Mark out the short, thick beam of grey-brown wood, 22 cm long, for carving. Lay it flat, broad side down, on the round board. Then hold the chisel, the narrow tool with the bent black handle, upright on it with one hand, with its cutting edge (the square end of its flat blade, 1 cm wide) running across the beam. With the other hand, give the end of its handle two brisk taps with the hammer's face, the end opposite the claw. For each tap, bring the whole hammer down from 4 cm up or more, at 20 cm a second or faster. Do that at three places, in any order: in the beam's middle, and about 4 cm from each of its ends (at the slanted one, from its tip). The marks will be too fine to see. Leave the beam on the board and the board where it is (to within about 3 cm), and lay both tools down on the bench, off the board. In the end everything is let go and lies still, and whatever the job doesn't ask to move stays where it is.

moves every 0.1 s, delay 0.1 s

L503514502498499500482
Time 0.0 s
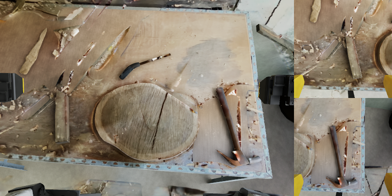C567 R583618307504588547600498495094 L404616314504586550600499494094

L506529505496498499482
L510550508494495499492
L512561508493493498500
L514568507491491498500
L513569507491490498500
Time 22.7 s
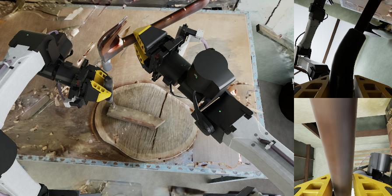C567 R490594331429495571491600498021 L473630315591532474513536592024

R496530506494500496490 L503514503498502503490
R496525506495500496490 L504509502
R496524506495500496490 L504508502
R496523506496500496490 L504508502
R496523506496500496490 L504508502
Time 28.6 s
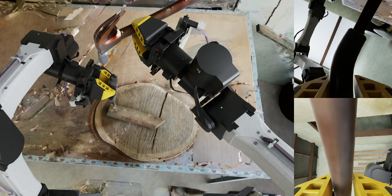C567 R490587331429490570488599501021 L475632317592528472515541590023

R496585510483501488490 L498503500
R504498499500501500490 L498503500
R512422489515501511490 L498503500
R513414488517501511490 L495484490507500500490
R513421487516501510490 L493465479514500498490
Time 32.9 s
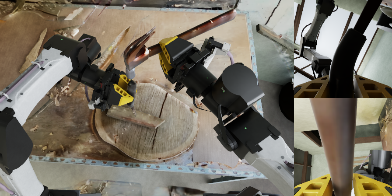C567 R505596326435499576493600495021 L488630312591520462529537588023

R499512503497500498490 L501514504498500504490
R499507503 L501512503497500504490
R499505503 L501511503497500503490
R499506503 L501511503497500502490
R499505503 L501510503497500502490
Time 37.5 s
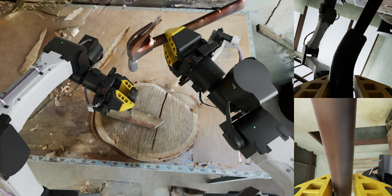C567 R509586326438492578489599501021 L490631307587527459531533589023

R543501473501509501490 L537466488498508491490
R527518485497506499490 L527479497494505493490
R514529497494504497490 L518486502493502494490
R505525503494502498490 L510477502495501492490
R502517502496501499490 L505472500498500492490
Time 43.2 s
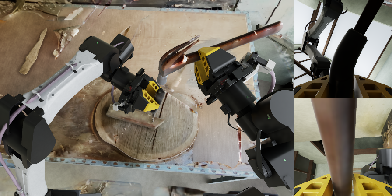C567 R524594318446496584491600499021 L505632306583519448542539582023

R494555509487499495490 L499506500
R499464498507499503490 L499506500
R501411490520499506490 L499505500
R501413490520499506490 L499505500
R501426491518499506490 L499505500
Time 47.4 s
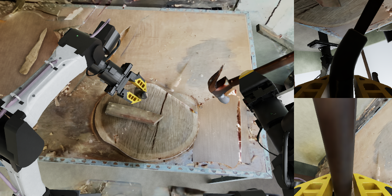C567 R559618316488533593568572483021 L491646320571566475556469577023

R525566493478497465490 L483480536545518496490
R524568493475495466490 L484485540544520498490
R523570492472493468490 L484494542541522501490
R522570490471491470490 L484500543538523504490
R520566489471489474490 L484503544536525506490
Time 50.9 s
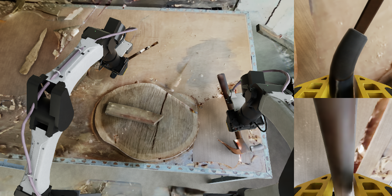C567 R577686303506600495599494514021 L467687366512598517587498450023

L498503500
L498503500
L499502500
L499503500
L500502500
L500502500
L500502500
R500508497496500501490 L499508499
R499517493492500501490 L499515498498500501490
R499522491490500502490 L498520496496500502490
R499521491490500502490 L497526493494500503490
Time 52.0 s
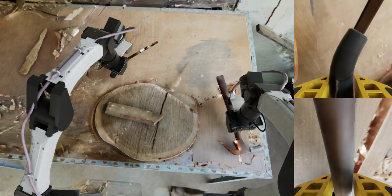C567 R577689301506599491599495515021 L466687367512598517587498450023

R499515493493500501490 L497528493494500503490
R499511495495500501490 L497530493494500503490
R499507497497500501530 L497528494494500503528
R499505498498500501530 L497526494495500503528
R499504499498500501522 L497524495495500502521
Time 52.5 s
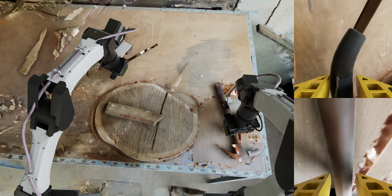C567 R577693299505598484599497515039 L466689366512598516587498450039

R499504499 L497525495495500502500
R500504499 L497524495495500502500
R500504499 L497525494495500503500
R500489506506500500500 L499507498499500501500
R501474514513500499500 L501485502503500499500
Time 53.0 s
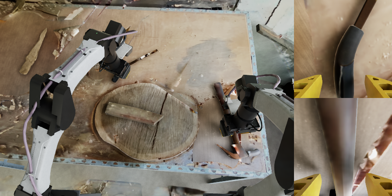C567 R577694299505598483599497515050 L466692366511598514587498450050

R502452520523500498500 L503458506509500496500
R502436523530500497500 L504437509513500494500
R502439517528500497500 L504426509515500494500
R501450510522500498500 L504425507515500494500
R500472504512500499500 L502446504511500495500
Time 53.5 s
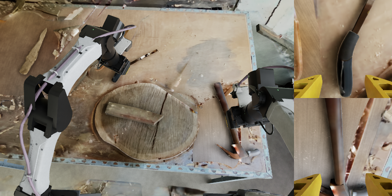C567 R577674306508598516599490513050 L467679368514596523587499450050

R500486501506500500500 L501466502507500497500
R500494500 L500479500504500498500
R500495500 L500481500504500499500
R500495500 L500482500504500499500
R500495500 L500481500504500499500
R500496500 L500482500503500499500
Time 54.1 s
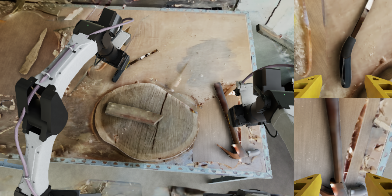C567 R577671307508598520599489512050 L467674368516595526587499450050

R500497500 L500486500
L500493499
hold
hold
hold
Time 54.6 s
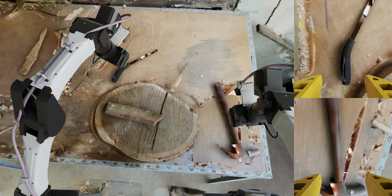C567 R577670307509597521599489512050 L467671369517594529587500450050

hold
hold
hold
hold
hold
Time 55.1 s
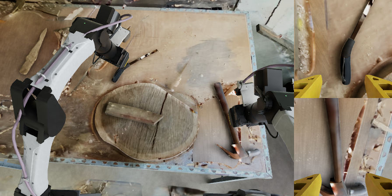C567 R577670307509597521599489512050 L467671368517594528587500450050

hold
hold
hold
hold
hold
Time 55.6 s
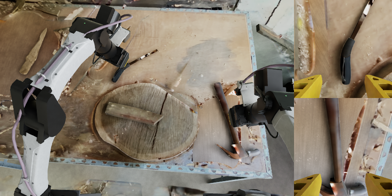C567 R577670307509597521599489512050 L467671368517594528587500450050

done
